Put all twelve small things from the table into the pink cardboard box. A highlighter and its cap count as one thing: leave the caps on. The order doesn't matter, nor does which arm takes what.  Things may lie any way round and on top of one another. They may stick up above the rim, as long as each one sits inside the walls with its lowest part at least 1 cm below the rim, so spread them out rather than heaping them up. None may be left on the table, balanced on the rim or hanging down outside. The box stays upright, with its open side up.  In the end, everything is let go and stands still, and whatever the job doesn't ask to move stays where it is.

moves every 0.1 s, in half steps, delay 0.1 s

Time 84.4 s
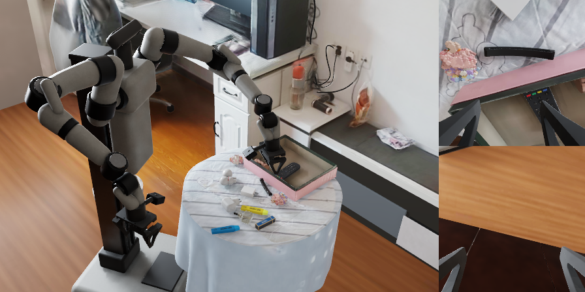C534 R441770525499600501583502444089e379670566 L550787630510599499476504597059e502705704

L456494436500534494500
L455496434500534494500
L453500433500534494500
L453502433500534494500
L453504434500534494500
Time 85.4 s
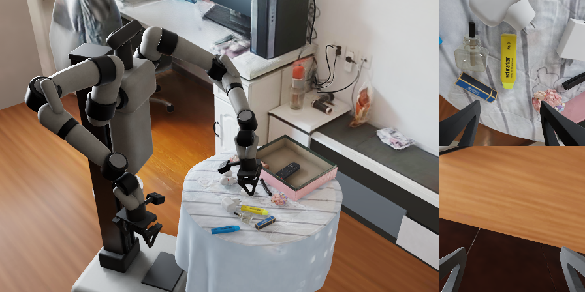C534 R441770525499600501583502444089e379670566 L530787600518598491531503595059e502708687

L476518471501518497500
L471520468501518497500
L473514474500514500500
L482514481500510500500
L489518487500508500500
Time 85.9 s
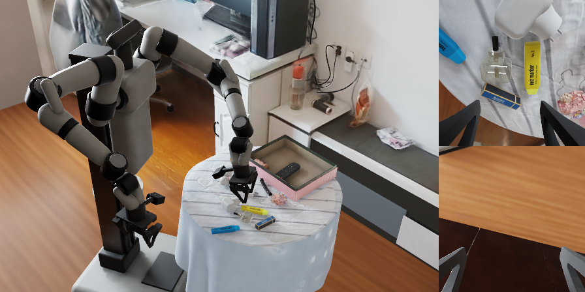C534 R441770525499600501583502444089e379670566 L526790595520598490541501591059e502710682

L484518487500506500500
L485514489500506500500
L487512490
L490512491500504500500
L490514491
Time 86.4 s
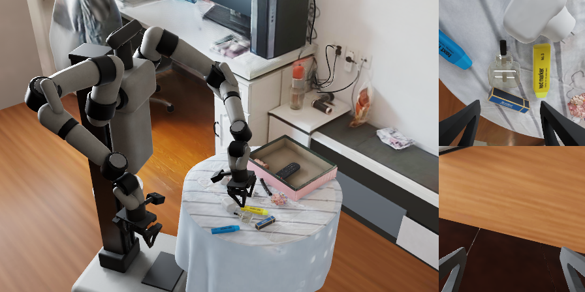C534 R441770525499600501583502444089e379670566 L524792592520597489545500589059e501711679

L488514492501506502500
L489510494
L492506497
L496504500
L496506501
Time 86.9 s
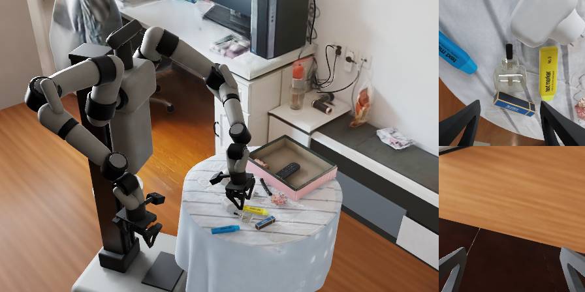C534 R441770525499600501583502444089e379670566 L523793591520597489547500588059e501712678

L496506501
L496506501
L496506501
L496506501
L498504501
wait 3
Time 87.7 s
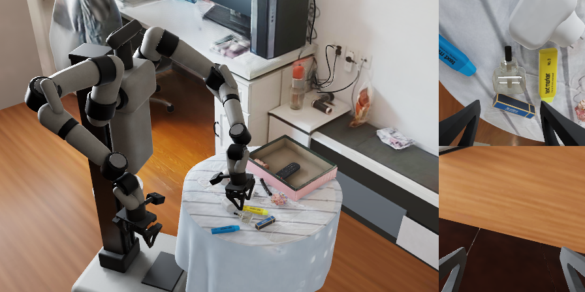C534 R441770525499600501583502444089e379670566 L523794591519598489547500588059e501713677

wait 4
L503518497500498500500
L508534493
L508548493500496500500
L507550491
L505542490
L503536492
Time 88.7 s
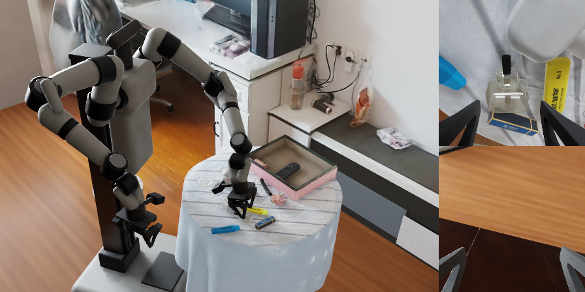C534 R441770525499600501583502444089e379670566 L525805590520597490545499589059e499717673

L502522493498500501494
L502514493498498501494
L502504495498498501489
L503498497498500501489
L503496497500500500489
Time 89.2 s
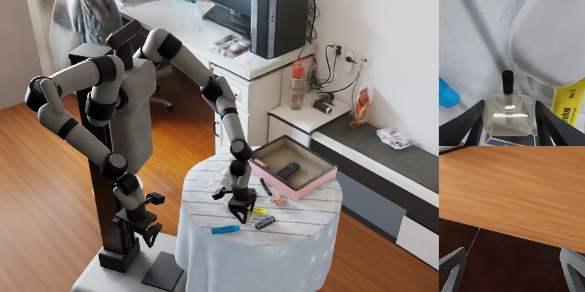C534 R441770525499600501583502444089e379670566 L525809589520598490545500589043e498720671

L504496499500500500489
L504496499499498498489
L504496499499498498489
L504496500500498500489
L504498500500498500494
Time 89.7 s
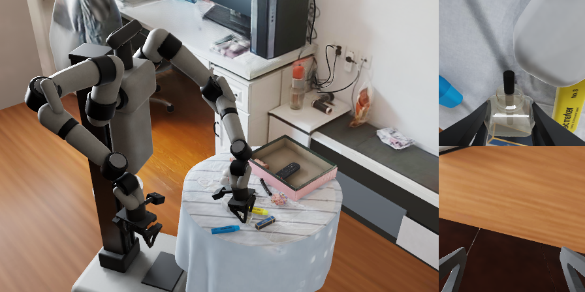C534 R441770525499600501583502444089e379670566 L525809589519598490546501589038e498720670

L504498500499498498494
L504478500499498498494
L505462502500498500505
L510432503
L513414506
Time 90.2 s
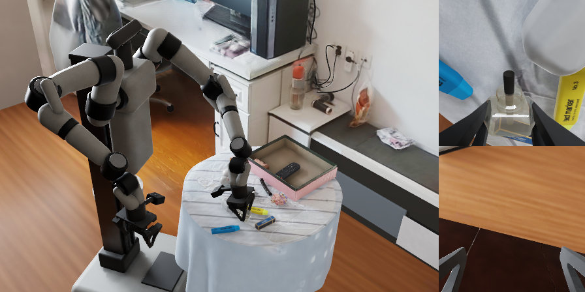C534 R441770525499600501583502444089e379670566 L524805588518598489546502589038e499718672

L515418505
L515436505
L512470508
L509490507
L507496506
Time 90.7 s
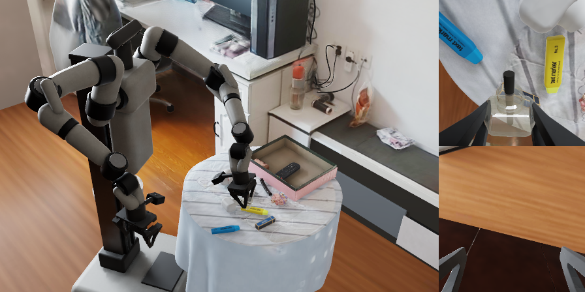C534 R441770525499600501583502444089e379670566 L525791588519597488546502589038e501711675

L507496506
L507496506
L506496504
L506496504
L505496502
L505496502
L505496502
L505496502
L505496502
L504496500
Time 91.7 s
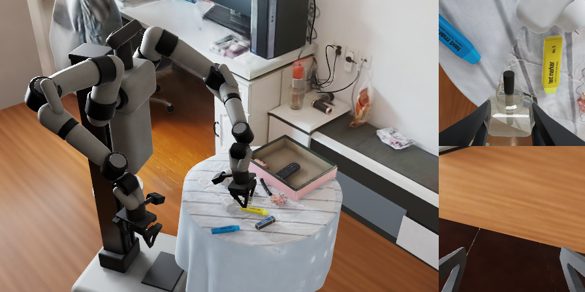C534 R441770525499600501583502444089e379670566 L525791589519598489545501589038e501711675

hold
hold
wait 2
L512494515499496498500
L523488527499492498500
L541488546496482495500
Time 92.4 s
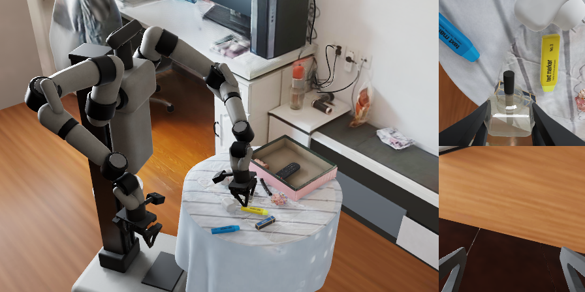C534 R441770525499600501583502444089e379670566 L527789591520597489544501590038e501710678

L551490555495476493500
L551490560496476495500
L549494560496476495500
L548496559496476495500
L548498559496474495500
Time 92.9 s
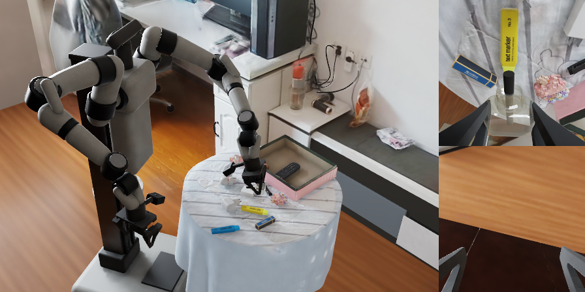C534 R441770525499600501583502444089e379670566 L540786604527596490524503597038e502707689

L548498559494474496500
L548498557494476496500
L547500555493476494500
L544502554493476494500
L544502554494476496500
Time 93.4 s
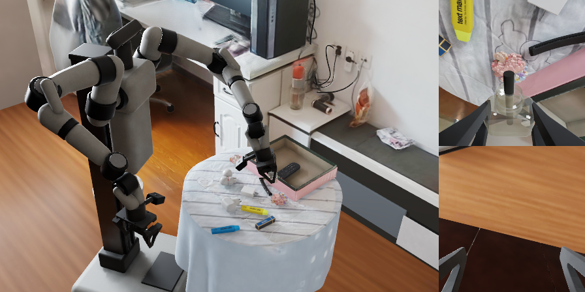C534 R441770525499600501583502444089e379670566 L552785618534594493502507600038e502705699

L545506556494476496500
L547506555492476497500
L547508555492474497500
L547508555492474497500
L548510559493474494500
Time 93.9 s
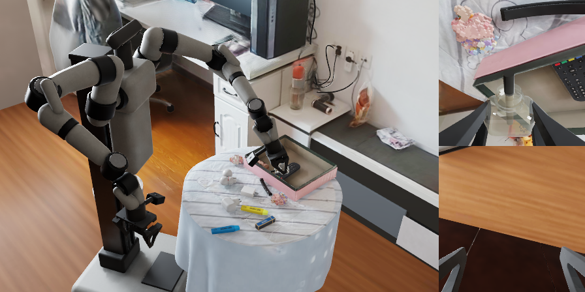C534 R441770525499600501583502444089e379670566 L564785631538592495481513597038e501705705

L548510559493474494500
L546512557494476496500
L548514557494476496500
L548514557494474496500
L546518557494474496500
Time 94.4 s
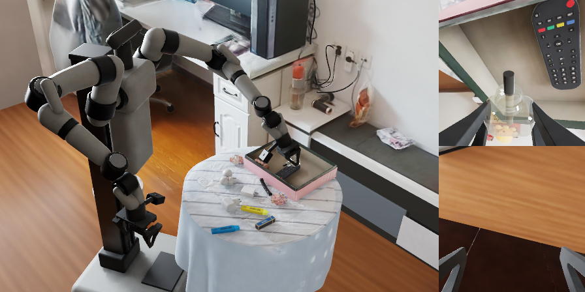C534 R441770525499600501583502444089e379670566 L576787644543590500461519590038e500707708

L545518556493476494500
L545522556493476494500
L545524556494476496500
L542532553494474496500
L537536541493476494500
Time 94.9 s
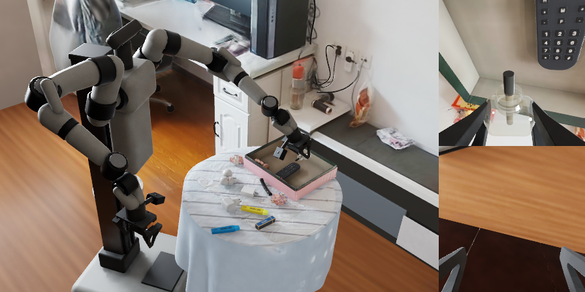C534 R441770525499600501583502444089e379670566 L589790660547588507442525578038e501710708

L517528515495488498500
L509534507497494499500
L513538506497496497500
L512542508497494497500
L500532506
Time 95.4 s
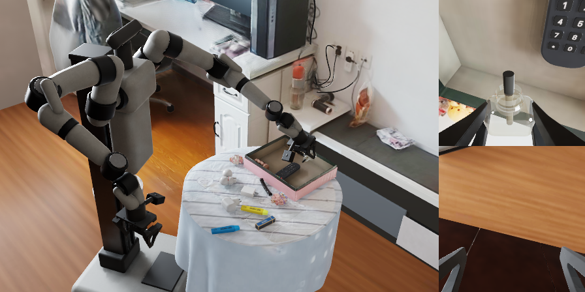C534 R441770525499600501583502444089e379670566 L594797665548587508436529571038e501715705

L498526494
L500522489
L501522491
L495526493
L495522493
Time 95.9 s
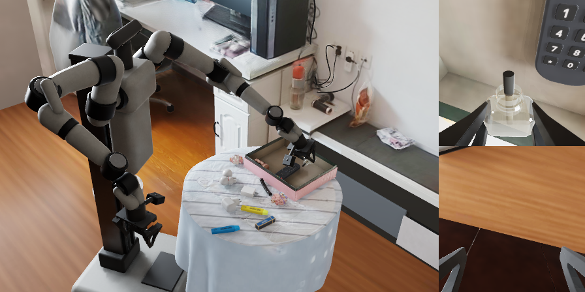C534 R441770525499600501583502444089e379670566 L594803666548587509434529570038e501718702

L497516493
L498514490
L497516493
L497518493
L497516493
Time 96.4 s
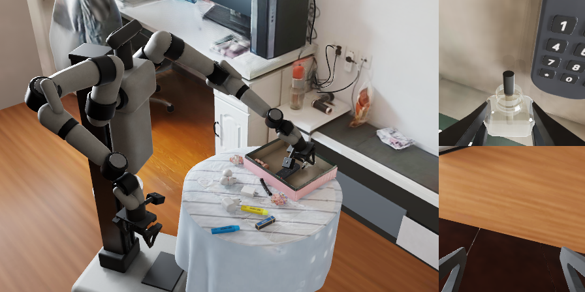C534 R441770525499600501583502444089e379670566 L594805666548587509434529570038e501720701

L497510493500504500517
L498504490500504500517
L499504492500502500512
L500504494
L498504494
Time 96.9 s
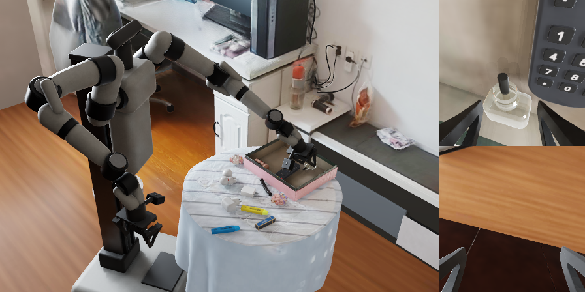C534 R441770525499600501583502444089e379670566 L594806666548587509434529570054e501721700

L498504494
L498504494
L498504494
L498502494
L498502494
L499504496
L499504496
L498502494
L498504494
L499504496
L498504494
L498504494
L499504496
L497504497
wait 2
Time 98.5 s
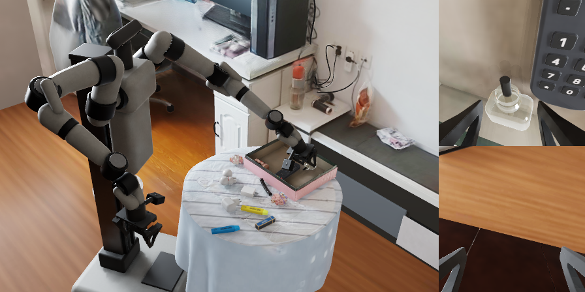C534 R441770525499600501583502444089e379670566 L594806665548587509435528570054e501720702

L492484501
L482468498
L470448501498496501508
L467432509497492503508
L457438506494490507512
L450450504494486511508
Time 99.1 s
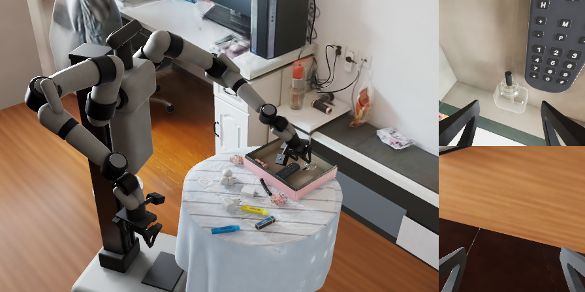C534 R441770525499600501583502444089e379670566 L585795661545589505433530568064e499714710

L439466502491484514512
L437472498491484514509
L435478499491484514512
L433480498491484514508
L432482496491484514505
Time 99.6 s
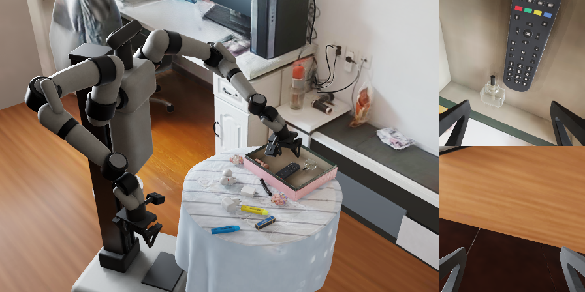C534 R441770525499600501583502444089e379670566 L568789658533594501422527556083e497707719

L432486496491484514500
L431488494491484514500
L429492495491484516500
L429494493491484516500
L429496493491484514500
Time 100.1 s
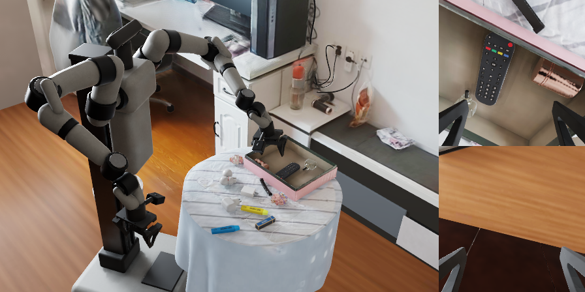C534 R441770525499600501583502444089e379670566 L551785654520598495412520543083e494704724

L427502494491486514500
L425506495489486515500
L427508494489484515500
L429508493491484514500
L433510492491484514500
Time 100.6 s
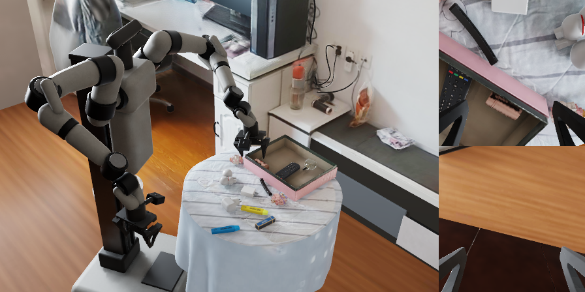C534 R441770525499600501583502444089e379670566 L532786651508599487405512530083e491705728

L433514492491484514500
L459512499495490510500
L463514499495492508500
L465512498495490508500
L456518498495490510500
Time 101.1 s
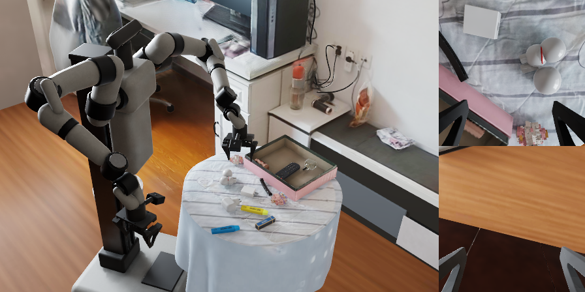C534 R441770525499600501583502444089e379670566 L520788648501598480402505521083e490709730

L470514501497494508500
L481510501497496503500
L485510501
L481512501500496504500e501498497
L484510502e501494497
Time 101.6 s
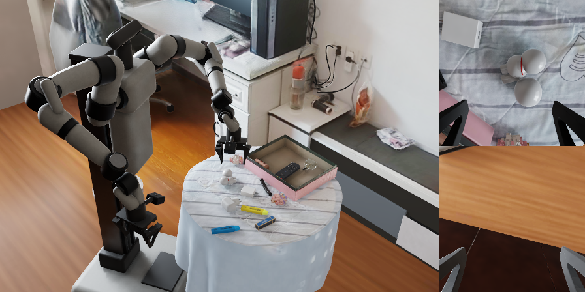C534 R441770525499600501583502444089e379670566 L514791647498597478402502517083e489713731

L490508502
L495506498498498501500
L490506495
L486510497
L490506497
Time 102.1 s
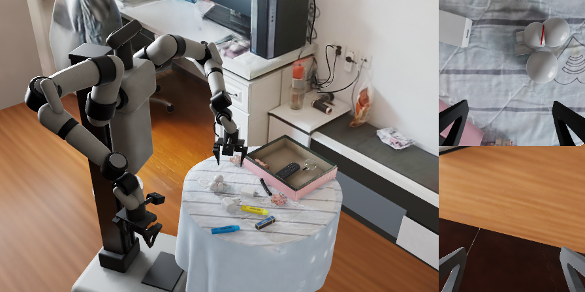C534 R441770525499600501583502444089e379670566 L513793648497597478401501516083e489713731

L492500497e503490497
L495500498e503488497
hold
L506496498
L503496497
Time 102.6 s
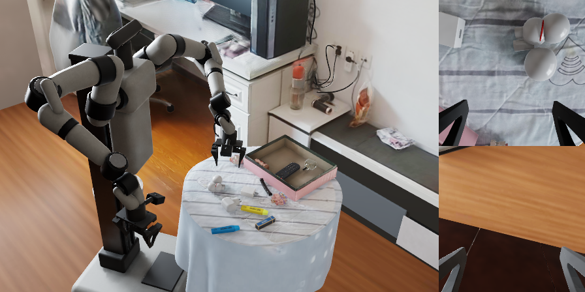C534 R441770525499600501583502444089e379670566 L511794648496597478401499515083e489712731

L501498497
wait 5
L494484490
L485470482500504500500
L470474467500512500500
L457486456500516500500
L454520458501518502500
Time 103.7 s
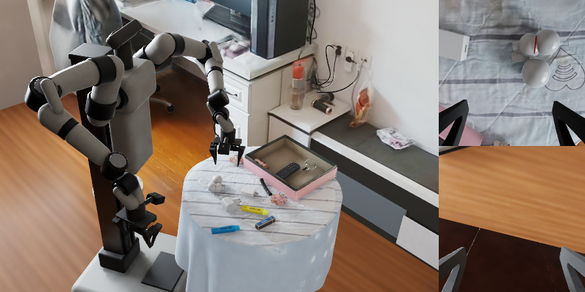C534 R441770525499600501583502444089e379670566 L507790642496597477402501521083e491712728

L462540463501518502500e516518464
L479558474501514502500e511522468
L491560478499510498500
L497554482
L487554490
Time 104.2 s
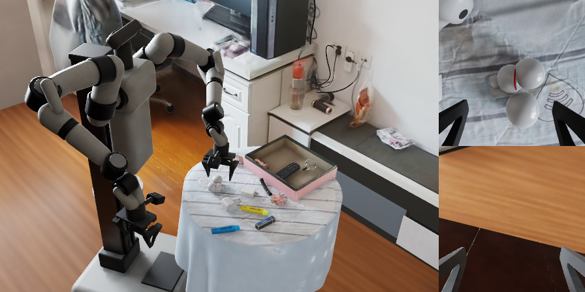C534 R441770525499600501583502444089e379670566 L502802635494597478405501532083e493718721

L491538493501500502492
L493526494501500502492
L497512497500502500485
L497506499500502500485
L497504503500500500485
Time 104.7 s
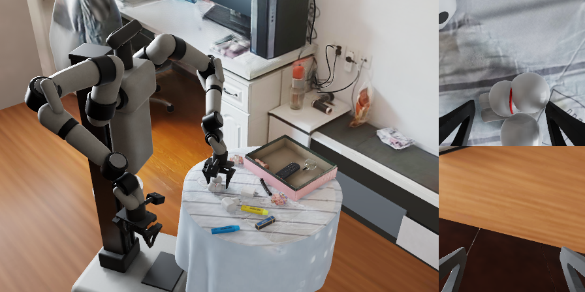C534 R441770525499600501583502444089e379670566 L501807634493597478405500532061e493722719

L499504503500500500485
L499504503500500500485
L499504503500500500485
L500504504502500499492
L500504504502500499492
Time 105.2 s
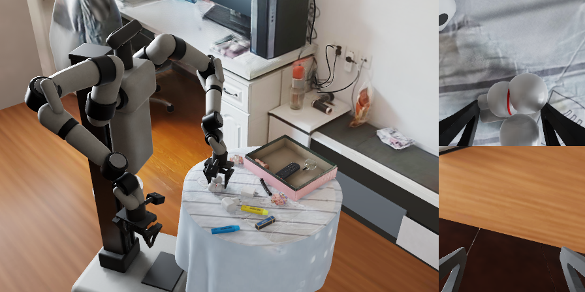C534 R441770525499600501583502444089e379670566 L501807633493597478405500532060e493721719

L500486504502500499492
L499468503
L499436503
L504420509
L508430510
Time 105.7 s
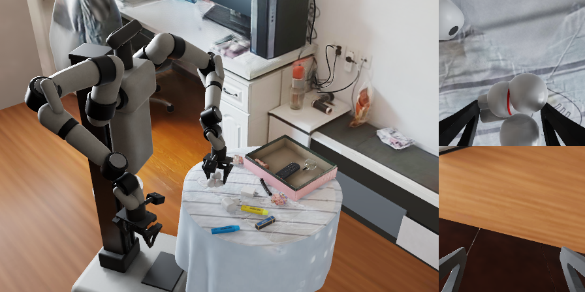C534 R441770525499600501583502444089e379670566 L500799632493597477406501533060e494719719

L507448508
L498478511
L499492509
L502500510
L501500508
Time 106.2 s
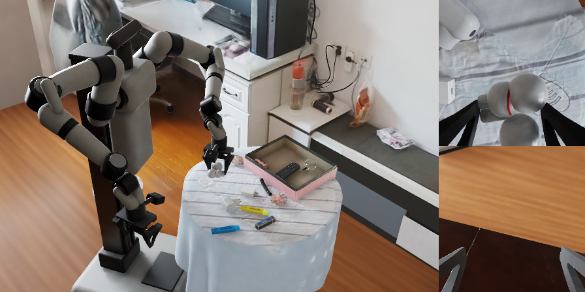C534 R441770525499600501583502444089e379670566 L500790633494597477406502533060e494713721

L501500508
L500500506
L500500506
L500500506
L500500506
L500500506
L500500506
L500500504
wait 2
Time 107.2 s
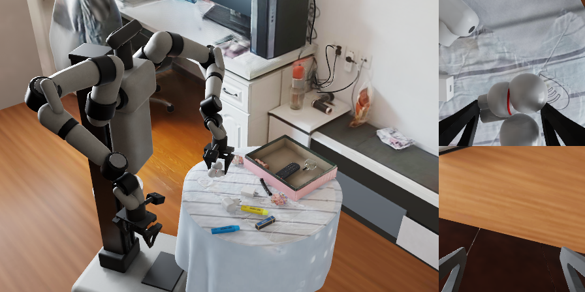C534 R441770525499600501583502444089e379670566 L500790634494597478406501533060e494712721

hold
L516494502498498501490
L536488503497496499490
L559486507498492494490
L567488508498488494490
L570490509497488493490
L570492509495488493490
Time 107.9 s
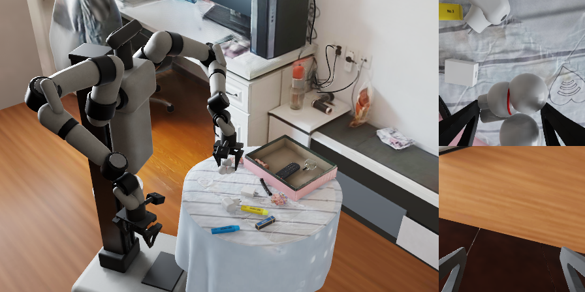C534 R441770525499600501583502444089e379670566 L514787635499597476403505525060e494710722

L570496509495488493490
L573498511498488494490
L566502511498488494490
L567500506495488493490
L567500502495490493490
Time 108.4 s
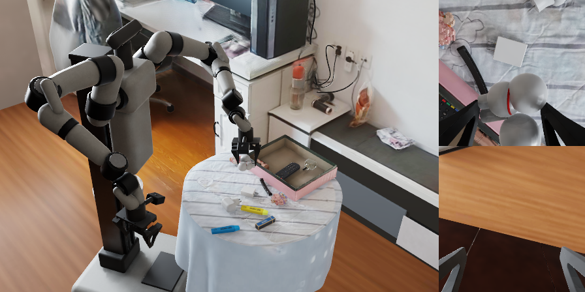C534 R441770525499600501583502444089e379670566 L531785638507596474402511515060e495710723

L567504502496490495490
L566504500495490493490
L568502499495490491490
L566506500495490493490
L569506501495490493490
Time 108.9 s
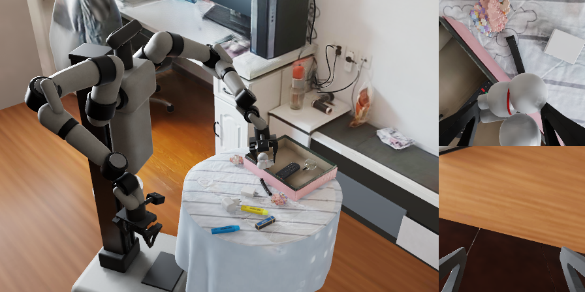C534 R441770525499600501583502444089e379670566 L550785640516595472402518502060e496712720

L567508502495490493490
L566510500495490493490
L565512501495490493490
L564512499495490493490
L564514499495490493490
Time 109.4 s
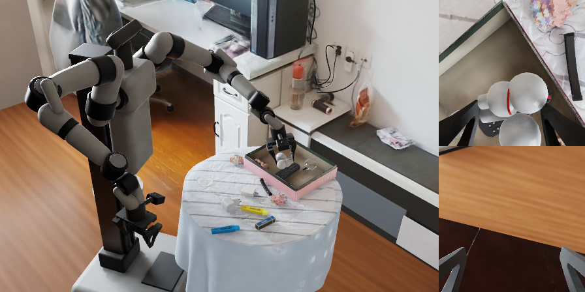C534 R441770525499600501583502444089e379670566 L569786642526592471403524491060e498716715

L566516498495490493490
L564520499496490495490
L563522497496490495490
L561528496495492493490
L555532494495492493490
